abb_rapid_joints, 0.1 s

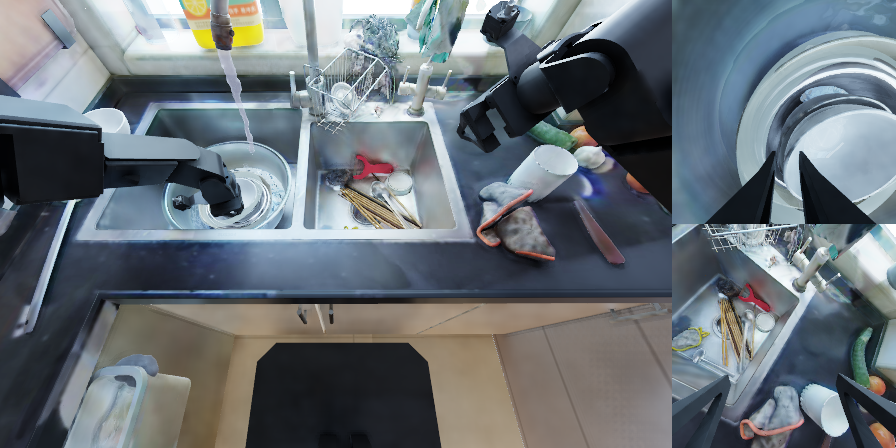R joints -47 46 44 -121 -40 -14 89, 560 -213 403, 61 5 -79, 51 -79 34, 99. L joints 70 -37 -116 66 -122 24 40, 576 287 94, 8 4 -100, 94 32 9, 21. Torso joints 73. Base. Camera 217 24 655, 50 0 -87, 0 -100 0
T_ROB_R: MoveAbsJ [-46.7,45.8,44.3,-120.5,-40.3,-13.7,89.0], vmax, fine, tool0;
T_ROB_R: g_MoveTo 99.5;
T_ROB_L: MoveAbsJ [69.6,-37.0,-116.2,65.5,-122.0,24.4,40.5], vmax, fine, tool0;
T_ROB_L: g_MoveTo 21.5;
Set_torso [73.2];
Set_base [0.0,0.0,0.0];

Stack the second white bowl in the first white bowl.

T_ROB_R: g_MoveTo 99.3;
T_ROB_L: MoveAbsJ [69.6,-36.9,-116.2,65.5,-122.0,24.4,40.5], vmax, fine, tool0;
T_ROB_L: g_MoveTo 20.1;
